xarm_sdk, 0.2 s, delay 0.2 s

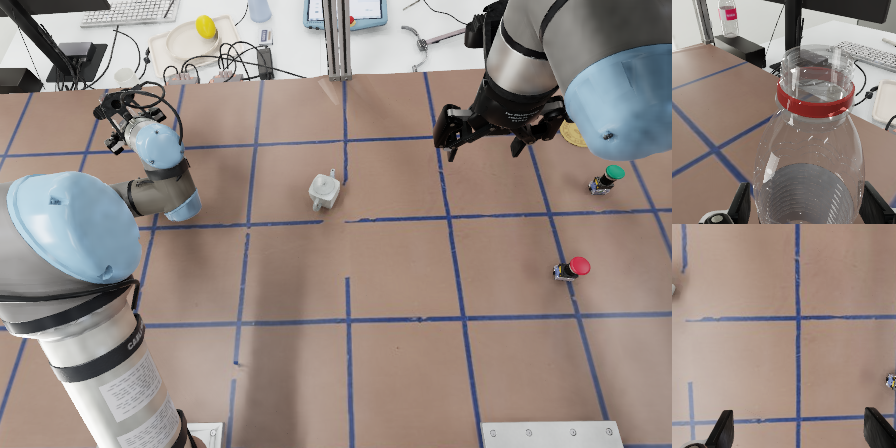R 489 -208 356, 7 -5 -100, -1 -100 5, 88. L 771 520 128, 60 63 -48, 72 -69 0, 73. Camera 179 -16 810, 41 4 -91, -1 -100 -5
right.set_servo_cartesian([488.6, -207.8, 356.3, 177.4, -4.0, -0.1])
right.set_gripper_position(850)
left.set_servo_cartesian([770.6, 519.6, 128.4, -179.6, -61.3, 46.0])
left.set_gripper_position(709)

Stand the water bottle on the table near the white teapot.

left.set_servo_cartesian([770.2, 519.6, 131.3, -179.9, -61.4, 46.2])
left.set_gripper_position(578)
